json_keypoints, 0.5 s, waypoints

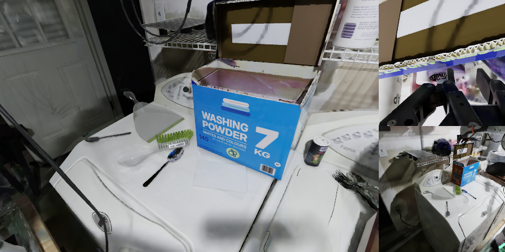R 781 -259 442, 68 -28 -68, 38 93 0, 32. Camera 200 -482 451, 61 55 -57, 63 -77 -7
{"arm": {"points": [699.1, -225.7, 524.0, 770.8, -282.8, 442.3, 790.4, -234.9, 442.4]}}

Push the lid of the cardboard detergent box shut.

{"arm": {"points": [608.2, -229.9, 487.3, 681.9, -286.2, 407.0, 700.6, -238.7, 407.0]}}
